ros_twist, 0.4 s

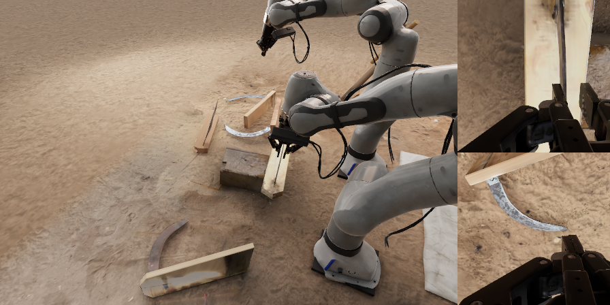R 589 -499 381, 23 -12 -97, 46 89 0, 0. L 287 60 234, 9 -1 -100, 98 18 9, 18. Camera 110 861 943, 34 -67 -66, -89 -45 -1

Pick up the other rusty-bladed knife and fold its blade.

right_twist: {linear: {x: 0.000, y: 0.000, z: 0.000}, angular: {x: 0.00, y: 0.00, z: 0.00}}
right_gripper: {position: 0.000}
left_twist: {linear: {x: 0.024, y: 0.041, z: 0.019}, angular: {x: 0.01, y: 0.00, z: 0.51}}
left_gripper: {position: 0.018}
